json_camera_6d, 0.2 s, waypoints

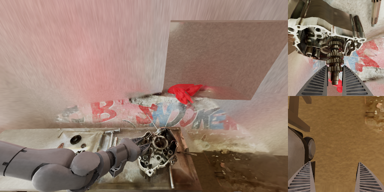R 433 651 544, 0 76 65, 100 0 0, 119. L 5 255 579, 54 11 84, -76 -37 54, 40. Base. Camera 721, 0 -84 -54
{"right": {"position": [0.433, 0.651, 0.544], "rotation": [0.006, -0.652, 0.758, 1.000, 0.005, -0.004], "gripper": 0.119}, "left": {"position": [0.005, 0.255, 0.579], "rotation": [-0.373, 0.920, 0.116, -0.756, -0.374, 0.537], "gripper": 0.040}, "base": [0.000, 0.000, 0.000]}

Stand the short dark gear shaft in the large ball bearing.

{"right": {"position": [0.433, 0.650, 0.544], "rotation": [0.006, -0.653, 0.758, 1.000, 0.004, -0.004], "gripper": 0.119}, "left": {"position": [0.001, 0.272, 0.584], "rotation": [-0.358, 0.926, 0.119, -0.764, -0.363, 0.534], "gripper": 0.029}, "base": [0.000, 0.000, 0.000]}
